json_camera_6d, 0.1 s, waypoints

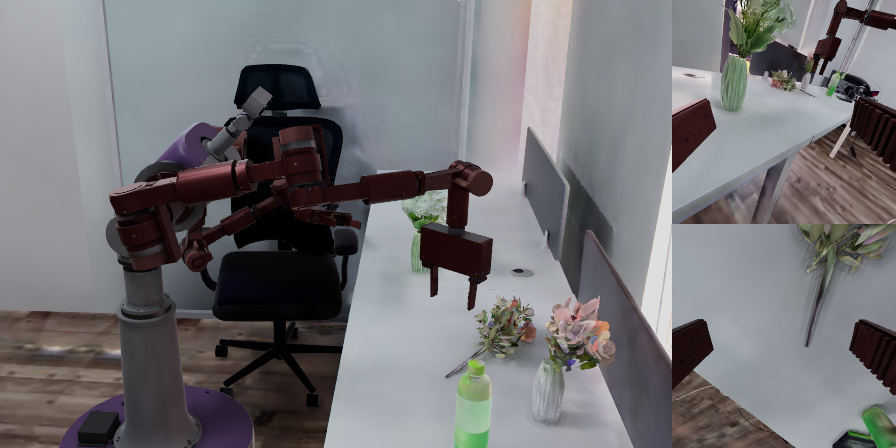R 266 167 1729, 0 94 34, 74 23 -63, 92. L 29 0 2322, 61 24 -75, -76 -7 -64, 92. Base. Camera 902, 0 -94 -34
{"right": {"position": [0.266, 0.167, 1.729], "rotation": [0.668, -0.254, 0.699, 0.744, 0.229, -0.627], "gripper": 0.092}, "left": {"position": [0.029, 0.000, 2.322], "rotation": [0.205, -0.969, -0.139, -0.764, -0.069, -0.642], "gripper": 0.092}, "base": [0.000, 0.000, 0.000]}

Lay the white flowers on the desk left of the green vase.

{"right": {"position": [0.267, 0.166, 1.729], "rotation": [0.665, -0.256, 0.701, 0.747, 0.227, -0.625], "gripper": 0.092}, "left": {"position": [0.029, 0.001, 2.322], "rotation": [0.206, -0.969, -0.138, -0.763, -0.071, -0.642], "gripper": 0.092}, "base": [0.019, 0.005, 0.000]}
